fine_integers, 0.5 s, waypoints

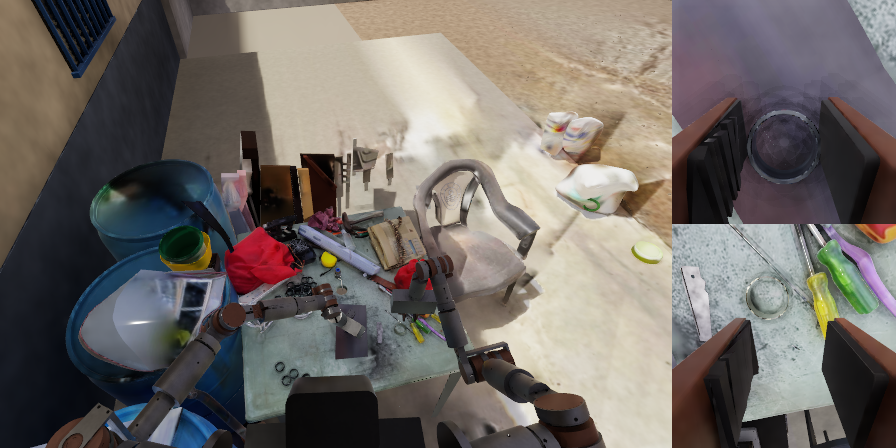R 487 -272 119, 1 -1 -100, -8 -100 0, 31. L 503 -59 33, 31 -21 -93, -58 -82 -1, 32. Camera -114 -10 1256, 68 -1 -73, -3 -100 -2
48744,-27243,11870,31338,-1196,214,3120,50261,-5947,3342,28390,-9026,5590,3167

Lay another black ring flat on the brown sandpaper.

48773,-27035,11887,31361,-1076,102,3084,50261,-5947,2742,28390,-9060,5642,2592
